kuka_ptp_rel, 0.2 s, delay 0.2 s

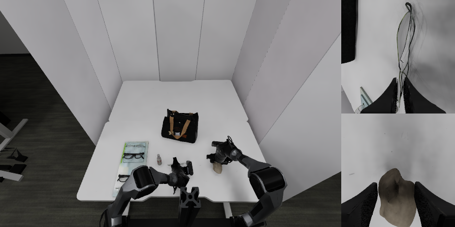R joints 13 97 -56 -8 46 29, 311 -235 80, 14 -3 -99, -14 -99 1, 51. L joints -65 121 -65 70 52 -40, 309 25 32, 69 17 -70, -69 -15 -71, 8. Camera -126 27 973, 69 2 -72, 1 -100 -2

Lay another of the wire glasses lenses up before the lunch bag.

R: GRIP(40.8)
L: PTP_REL {A1 0.08, A2 -0.04, A3 -0.19, A4 -0.11, A5 0.04, A6 0.26}
L: GRIP(24.0)
